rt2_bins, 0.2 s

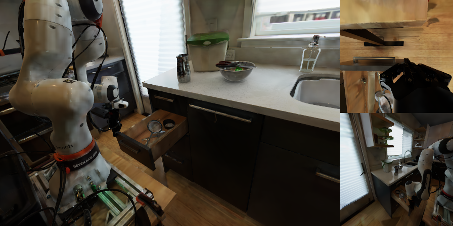R 252 262 -201, -24 -4 -97, 0 100 -4, 0. Camera -100 -567 370, 62 61 -50, 64 -76 -13

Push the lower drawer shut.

0 149 128 127 128 116 128 255
